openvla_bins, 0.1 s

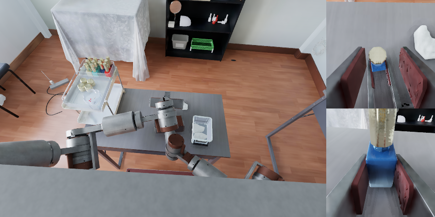R 21 7 906, -7 -64 76, 100 -6 4, 22. L 25 -33 847, 7 -6 100, 100 6 -7, 33. Base. Head 3 58. Camera 790, 0 -53 -85

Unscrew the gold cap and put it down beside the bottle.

128 128 128 128 128 128 0 126 131 130 132 128 131 101 128 128 128 128 128
